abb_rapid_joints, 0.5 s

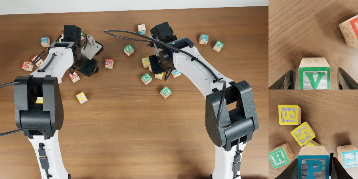R joints 20 120 93 -45 2 8, 442 -89 80, 28 7 -96, 22 -98 -1, 29. L joints -4 129 93 -39 10 32, 476 186 22, 24 -19 -95, -59 -81 2, 47. Camera 32 18 912, 36 0 -93, -3 -100 -1
T_ROB_R: MoveAbsJ [20.4,120.3,92.7,-45.4,2.5,8.0], vmax, fine, tool0;
T_ROB_R: g_MoveTo 29.3;
T_ROB_L: MoveAbsJ [-3.6,128.9,92.6,-38.6,9.8,31.7], vmax, fine, tool0;
T_ROB_L: g_MoveTo 46.8;

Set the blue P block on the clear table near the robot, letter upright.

T_ROB_R: MoveAbsJ [40.0,101.3,67.1,-40.0,12.5,37.1], vmax, fine, tool0;
T_ROB_R: g_MoveTo 15.7;
T_ROB_L: MoveAbsJ [-3.6,128.9,92.5,-37.5,9.8,31.6], vmax, fine, tool0;
T_ROB_L: g_MoveTo 46.3;
